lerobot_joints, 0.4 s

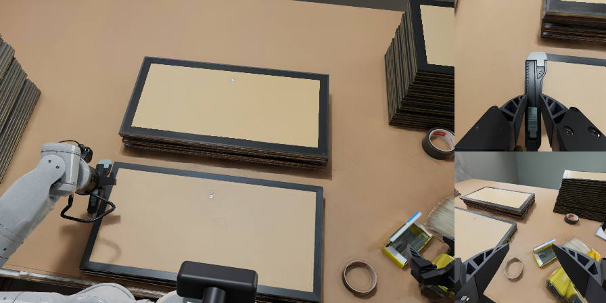R joints 7 50 22 -125 68 50 56, 252 -411 259, 76 31 -58, 37 -93 0, 80. L joints -28 8 16 -124 -162 56 79, 353 386 105, 35 6 -94, 13 -99 -1, 27. Camera -113 -44 1098, 53 9 -84, 16 -99 0
{"right_j1.pos": 7.1, "right_j2.pos": 50.2, "right_j3.pos": 21.8, "right_j4.pos": -125.0, "right_j5.pos": 68.2, "right_j6.pos": 50.1, "right_j7.pos": 55.7, "right_grip.pos": 100, "left_j1.pos": -27.6, "left_j2.pos": 7.6, "left_j3.pos": 15.9, "left_j4.pos": -123.7, "left_j5.pos": -162.4, "left_j6.pos": 55.9, "left_j7.pos": 79.3, "left_grip.pos": 34}

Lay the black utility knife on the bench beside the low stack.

{"right_j1.pos": 7.1, "right_j2.pos": 50.2, "right_j3.pos": 21.8, "right_j4.pos": -125.0, "right_j5.pos": 68.2, "right_j6.pos": 50.1, "right_j7.pos": 55.7, "right_grip.pos": 100, "left_j1.pos": -25.7, "left_j2.pos": 6.1, "left_j3.pos": 19.4, "left_j4.pos": -106.8, "left_j5.pos": -155.1, "left_j6.pos": 47.9, "left_j7.pos": 75.6, "left_grip.pos": 0}
